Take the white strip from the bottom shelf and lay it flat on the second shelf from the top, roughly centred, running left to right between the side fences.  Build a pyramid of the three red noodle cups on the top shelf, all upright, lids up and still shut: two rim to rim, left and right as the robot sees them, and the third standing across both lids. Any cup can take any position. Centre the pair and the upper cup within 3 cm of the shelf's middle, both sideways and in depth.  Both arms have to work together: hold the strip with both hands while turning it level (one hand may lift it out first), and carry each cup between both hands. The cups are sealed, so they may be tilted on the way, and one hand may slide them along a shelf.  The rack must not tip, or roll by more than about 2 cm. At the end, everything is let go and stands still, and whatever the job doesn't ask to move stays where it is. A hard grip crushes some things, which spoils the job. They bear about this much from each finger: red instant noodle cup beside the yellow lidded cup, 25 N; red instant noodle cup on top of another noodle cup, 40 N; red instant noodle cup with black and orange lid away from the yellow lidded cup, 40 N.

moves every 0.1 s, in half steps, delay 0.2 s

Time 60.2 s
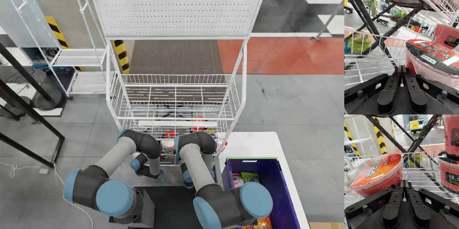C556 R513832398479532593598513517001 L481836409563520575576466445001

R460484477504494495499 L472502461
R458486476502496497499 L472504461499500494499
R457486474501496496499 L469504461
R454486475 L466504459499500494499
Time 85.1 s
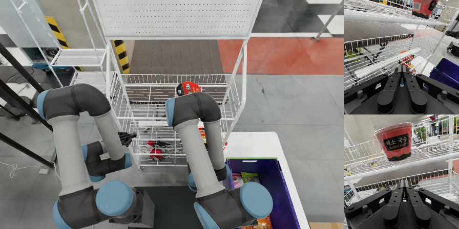C556 R527728375496517598597523500001 L447743374576536554564474428001

R495528496502500497499 L478546496
R495530496 L480548497
R495530496 L478548499
R495530496 L478548499500498500499
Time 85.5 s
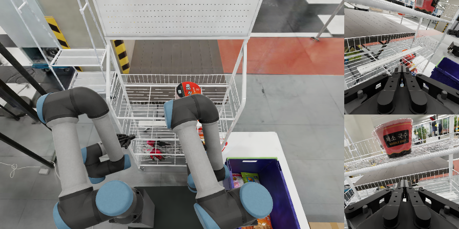C556 R526732375496516599597522501001 L444748374576535555565475428001

R494530495 L478548499
R494528495 L480546497
R494528495501500498499 L481546498501498498499
R496528495 L482548497
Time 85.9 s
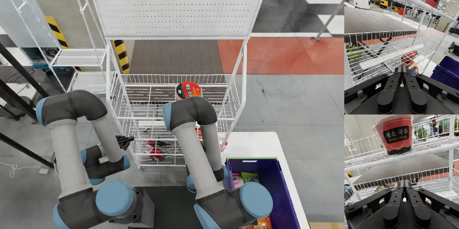C556 R526734375496515599598522501001 L442753374575535556565475428001

R496528495 L484550498
R496530495501500498499 L484550498
R495530496501498498499 L484550498500498500499
R495530496 L484550498
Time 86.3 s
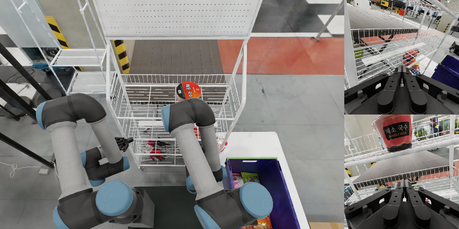C556 R525737374496515599598521501001 L439758374575535556565475428001

R495530496502498497499 L483552499500496500499
R494528495 L486548499
R494528495 L487550500
R494528495 L488550499
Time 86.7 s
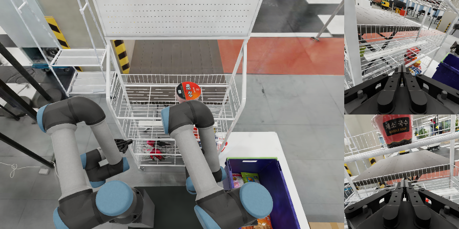C556 R525740374496514599598521501001 L437764374575535557566475429001

R495528496501500498499 L490550500
R495530496 L490552500501498498499
R495530496 L492552501
R496530495503500500499 L492552501
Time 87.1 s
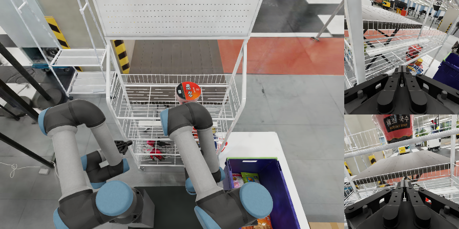C556 R524743374495513599598520502001 L436770374574534558567475430001

R495530494 L492552501503498500499
R496528495 L493548500
R496528495 L493550500
R495528496501500498499 L494550501
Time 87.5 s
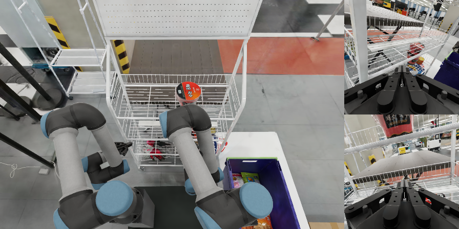C556 R524746374495512599598520502001 L435775374574534559567475430001

R495528496 L496550502502498501499
R495530496 L496552502
R495530496502500497499 L497552500
R496530495 L497554500502496501499
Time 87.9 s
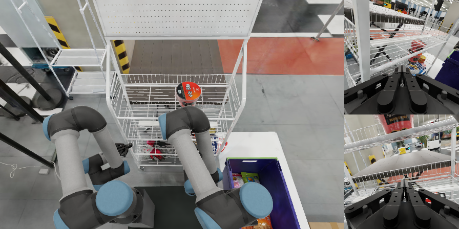C556 R523749373495511599598520502001 L434781375573533559567476430001

R496530495 L497554500
R496528495 L497550500
R496528495 L499550502
R496530495 L499550502502498501499
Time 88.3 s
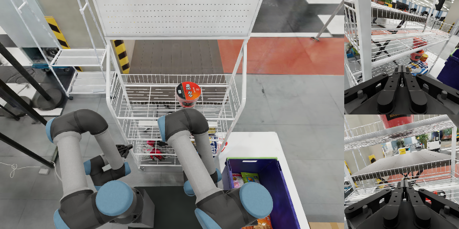C556 R523752373496510599598519502001 L433787375572533560568477431001

R496530495501500498499 L499552502
R495530496 L499552502
R495532496 L499554502502498501499
R495530496502500497499 L500554503
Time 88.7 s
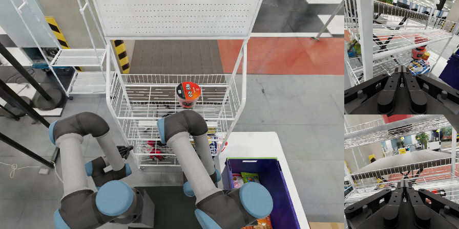C556 R522755373496510599598518503001 L433793376572533561569478431001

R496532495 L500554503502496501499
R496530495 L502550501
R496530495 L502550501503496502499
R496530495 L504550501
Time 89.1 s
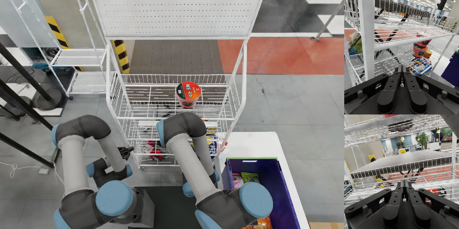C556 R522758373496509600598518503001 L433798376571533562570479431001

R496530495501500498499 L504552501
R496530495 L504552501
R496532495 L506554502503498502499
R496532495 L506554502
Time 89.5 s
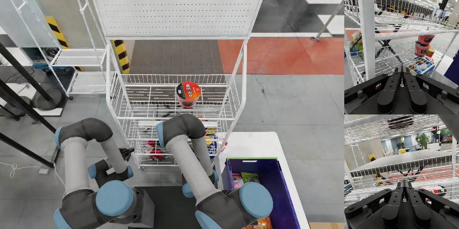C556 R522761372496508600598517503001 L433804377570533563571480432001

R496532495501500498499 L506554502
R496530495 L504550501503498502499
R498530496 L506550502
R498532496501500498499 L509550502503498502499
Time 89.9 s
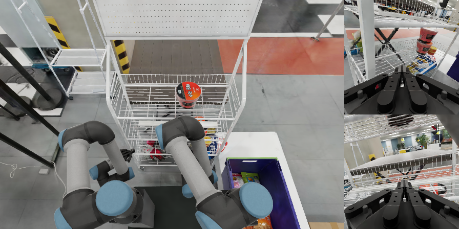C556 R521764372496507600599517503001 L433810377569533564571481433001

R498534496 L510550503505498504499
R498534496501500498499 L513550503506498502499
R498534496 L513550503506498502499
R498534496501500498499 L513552503506498502499
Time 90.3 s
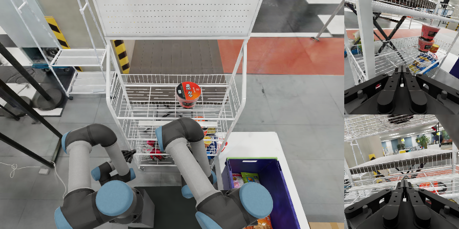C556 R521767372496507600599516503001 L434816378568532565572483433001

R498534496 L513552503505496504499
R500534497501500498499 L513548503505498504499
R502534497 L518546503506498505499
R502536497503500500499 L523544503506498505499
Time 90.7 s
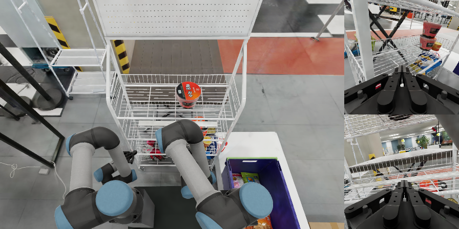C556 R521771372496506600599516503001 L435822379567532567573486433001

R504536498 L528542503509498504499
R506538499503502500499 L532540504511498506499
R506538499 L534540505511498506499
R508538499 L534540505511498506499
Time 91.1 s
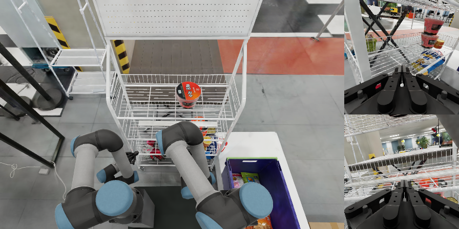C556 R521774372496505600599516503001 L437826379566531568574489433001

R508538499501502498499 L534540505510498507499
R508534499 L530536503510498507499
R510534500501504498499 L534530505510498507499
R512532501 L538526506512500507499
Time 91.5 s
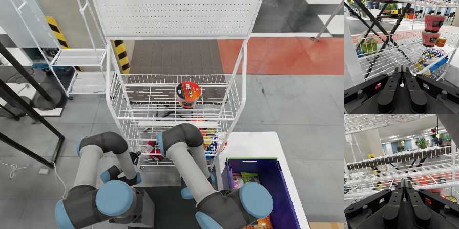C556 R521778372497504600599516503001 L440830381565530570575494434001

R515532504502504501499 L541522509514500508499
R516534505 L546520510514500508499
R519534505502504501499 L546518510514500508499
R519534505 L547518511514500508499
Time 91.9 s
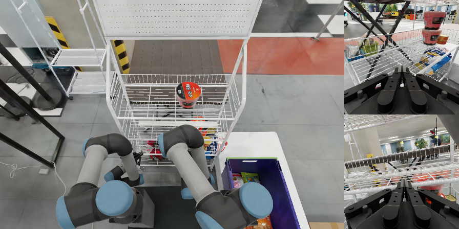C556 R523781372498503600599516501001 L445834382563528572575501434001

R519534505502504501499 L547518511515500507499
R518530503 L544516508515500507499
R518528503 L543512510515502507499
R518528506502504501499 L543510510514502508499
